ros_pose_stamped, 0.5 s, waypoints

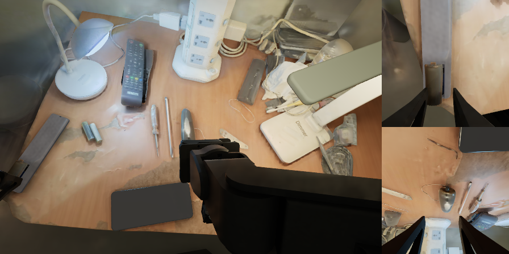R 509 -116 83, 50 -2 -86, 4 100 0, 45. L 495 262 42, 27 -14 -95, -44 -90 1, 33. Camera 399 -29 480, 38 -17 -91, -13 -98 13
right_pose: {position: {x: 0.5089, y: -0.1160, z: 0.0829}, orientation: {x: 0.019, y: 0.965, z: -0.003, w: 0.262}}
right_gripper: {position: 0.0451}
left_pose: {position: {x: 0.4947, y: 0.2621, z: 0.0419}, orientation: {x: 0.963, y: -0.222, z: 0.148, w: 0.040}}
left_gripper: {position: 0.0334}

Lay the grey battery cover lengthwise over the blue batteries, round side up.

right_pose: {position: {x: 0.5091, y: -0.1161, z: 0.0831}, orientation: {x: 0.019, y: 0.965, z: -0.002, w: 0.262}}
right_gripper: {position: 0.0458}
left_pose: {position: {x: 0.4687, y: 0.2670, z: 0.1101}, orientation: {x: 0.961, y: -0.221, z: 0.164, w: 0.040}}
left_gripper: {position: 0.0341}
